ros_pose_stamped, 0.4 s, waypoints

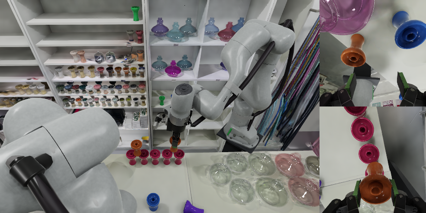R 151 -12 392, 6 1 -100, 55 -84 3, 55. L 342 457 349, -37 -10 -93, 23 -97 1, 80. Camera -206 473 1136, 53 -55 -65, -72 -69 0
right_pose: {position: {x: 0.1507, y: -0.0117, z: 0.3918}, orientation: {x: 0.958, y: 0.285, z: 0.030, w: 0.006}}
right_gripper: {position: 0.0551}
left_pose: {position: {x: 0.3422, y: 0.4572, z: 0.3489}, orientation: {x: 0.975, y: 0.110, z: -0.191, w: 0.029}}
left_gripper: {position: 0.0798}

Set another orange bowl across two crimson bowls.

right_pose: {position: {x: 0.1499, y: -0.0068, z: 0.3896}, orientation: {x: 0.957, y: 0.289, z: 0.025, w: -0.011}}
right_gripper: {position: 0.0152}
left_pose: {position: {x: 0.3366, y: 0.4969, z: 0.3368}, orientation: {x: 0.982, y: 0.101, z: -0.160, w: 0.017}}
